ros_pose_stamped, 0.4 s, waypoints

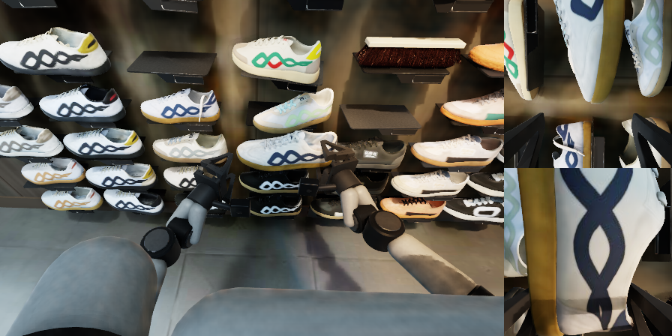R 544 -106 170, 94 35 -1, 1 0 100, 68. L 489 132 168, 88 -47 1, 1 -1 -100, 73. Base. Camera 65 63 622, 68 2 -73, 3 -100 0
right_pose: {position: {x: 0.5442, y: -0.1063, z: 0.1698}, orientation: {x: 0.407, y: 0.585, z: 0.577, w: 0.400}}
right_gripper: {position: 0.0680}
left_pose: {position: {x: 0.4895, y: 0.1317, z: 0.1679}, orientation: {x: -0.364, y: 0.602, z: -0.612, w: 0.363}}
left_gripper: {position: 0.0730}
base: {forward: 0.0000, left: 0.0000, turn_left: 0.000}

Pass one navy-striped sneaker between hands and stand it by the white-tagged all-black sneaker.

right_pose: {position: {x: 0.5442, y: -0.1064, z: 0.1694}, orientation: {x: 0.407, y: 0.585, z: 0.576, w: 0.400}}
right_gripper: {position: 0.0506}
left_pose: {position: {x: 0.4895, y: 0.1320, z: 0.1680}, orientation: {x: -0.364, y: 0.601, z: -0.611, w: 0.363}}
left_gripper: {position: 0.0742}
base: {forward: 0.0000, left: -0.0192, turn_left: 0.000}
